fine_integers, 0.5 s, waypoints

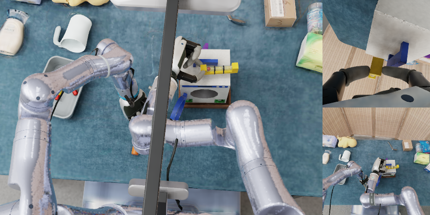R 435 -79 226, 4 -81 -58, 94 23 -26, 18, tips 3 102 109, -9 121 137, -17 88 82, -34 80 76, -54 84 76. L 309 13 93, -44 -87 -24, 15 19 -97, 30, tips -9 98 123, 7 124 147, 12 80 78, 30 77 73, 48 81 67. Camera 2 -10 1221, 30 3 -95, 9 -100 0
43471,-7883,22627,13499,19714,-9826,1774,286,10193,10905,-929,12063,13690,-1654,8783,8202,-3376,7963,7554,-5374,8423,7565,30929,1264,9328,-5837,-22123,17514,3002,-926,9836,12299,734,12376,14668,1234,8035,7767,3047,7682,7270,4774,8127,6666

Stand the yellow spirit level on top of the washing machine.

42847,-6958,21153,13842,19402,-9871,0,285,10190,10913,-928,12050,13685,-1654,8783,8202,-3376,7963,7553,-5374,8423,7564,30896,1244,9326,-5782,-22079,17533,0,-921,9794,12360,735,12353,14662,1232,8036,7761,3046,7682,7269,4772,8127,6661
